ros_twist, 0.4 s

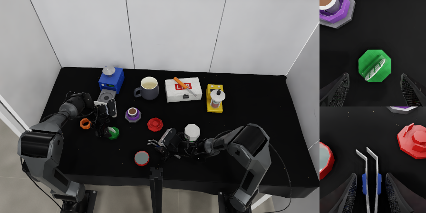R 227 -10 16, 40 68 -61, 86 -51 0, 37. L 282 217 59, 7 -27 -96, -97 -26 0, 69. Camera -243 -19 961, 58 1 -81, 2 -100 0

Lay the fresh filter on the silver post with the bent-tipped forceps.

right_twist: {linear: {x: 0.001, y: 0.002, z: 0.001}, angular: {x: 0.00, y: -0.02, z: 0.00}}
right_gripper: {position: 0.020}
left_twist: {linear: {x: 0.000, y: 0.000, z: 0.000}, angular: {x: 0.00, y: 0.00, z: 0.00}}
left_gripper: {position: 0.070}
